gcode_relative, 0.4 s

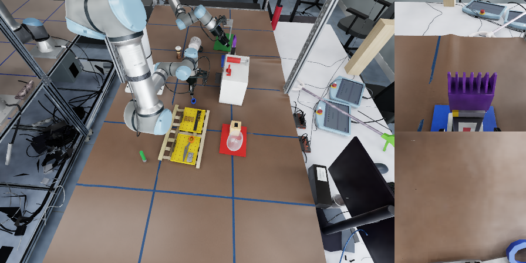R 322 -116 22, 0 -1 -100, -1 -100 1, 8. L 557 287 157, 71 0 -70, 1 -100 2, 59. Camera 422 -1125 1014, -3 57 -82, 100 8 1

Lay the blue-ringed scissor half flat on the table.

T1 G91 G1 X0.0 Y-0.5 Z-0.4 A0.0 B0.0 C0.0 S0.3
T2 G91 G1 X0.0 Y0.0 Z0.0 A0.0 B0.0 C0.0 S58.8
